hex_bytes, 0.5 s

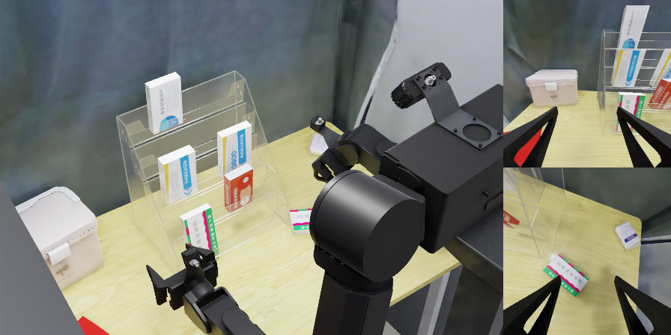R 182 1115 1253, -30 82 49, 67 -18 72, 83. L -163 1093 944, -60 0 80, 80 -2 60, 89. Camera 1270, 0 67 74, 100 0 0

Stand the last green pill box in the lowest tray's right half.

73D6A1997A736DE3D828F80080080080080080017E
